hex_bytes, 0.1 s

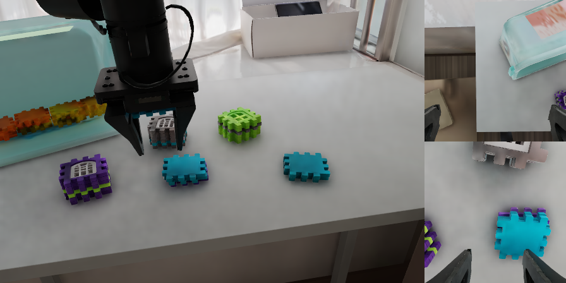R -72 199 340, 2 100 7, 99 -3 15, 40. L -391 -62 338, -7 88 46, 99 1 13, 90. Camera 251, -2 51 86, 100 4 0

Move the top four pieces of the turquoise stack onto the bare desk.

80382180B80380A818974800800800800800800000
